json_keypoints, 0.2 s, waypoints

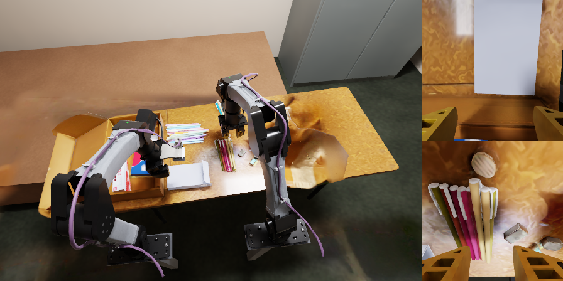R 376 -132 75, -19 -1 -98, 4 -100 0, 32. L 257 126 114, 4 -28 -96, -100 -3 -3, 60. Camera -128 -14 854, 53 -3 -85, -10 -99 -2
{"right": {"points": [399.3, -130.2, 193.1, 375.0, -105.6, 75.3, 377.0, -157.5, 75.5]}, "left": {"points": [252.5, 159.5, 229.2, 217.1, 124.6, 112.7, 297.6, 126.7, 115.5]}}

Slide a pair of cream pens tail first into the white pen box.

{"right": {"points": [399.0, -130.3, 193.3, 374.8, -105.7, 75.5, 376.8, -157.5, 75.7]}, "left": {"points": [247.5, 156.7, 225.1, 207.1, 120.1, 110.9, 287.5, 120.1, 110.7]}}
